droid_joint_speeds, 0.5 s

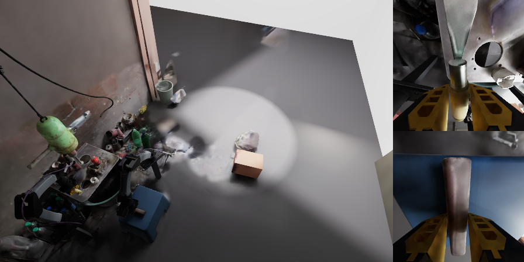R joints 119 134 83 -40 0 94, -193 -11 -72, 1 -2 -100, 41 -91 2, 30. L joints -42 84 56 -64 3 -62, 163 201 90, -6 -2 -100, 34 -94 0, 29. Camera -842 3 1418, 43 -46 -78, -74 -68 0

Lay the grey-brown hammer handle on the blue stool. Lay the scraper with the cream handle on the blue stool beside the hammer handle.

[0.00, -0.01, -0.02, 0.01, 0.00, 0.01, 0.45, 0.00, 0.00, 0.00, 0.00, 0.00, 0.00, 1.00]
